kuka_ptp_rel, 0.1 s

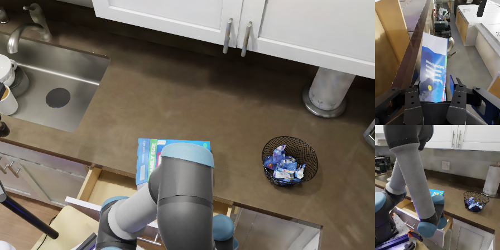R joints -240 -62 137 -77 -46 93, 327 43 55, 25 97 -2, 4 1 100, 42. Camera -84 -296 1371, 43 27 -86, 53 -85 0

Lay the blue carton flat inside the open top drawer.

PTP_REL {A1 -2.33, A2 -5.66, A3 1.09, A4 1.05, A5 -0.06, A6 4.67}
GRIP(1.9)
